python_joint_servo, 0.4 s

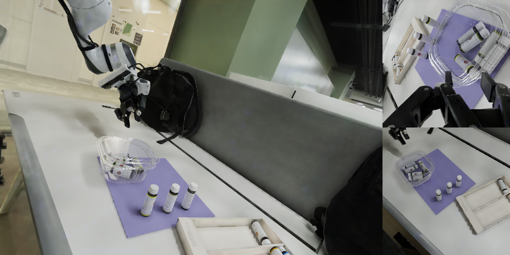R joints 52 71 -22 -53 -14 73 23, 520 258 125, -22 -83 -51, -34 55 -76, 42. Camera 127 -320 345, 76 61 -24, 65 -68 34
arm.servo_j([0.910, 1.239, -0.376, -0.916, -0.245, 1.282, 0.401])
arm.gripper.move(0.042)

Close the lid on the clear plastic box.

arm.servo_j([0.885, 1.345, -0.376, -0.560, -0.256, 1.089, 0.327])
arm.gripper.move(0.087)
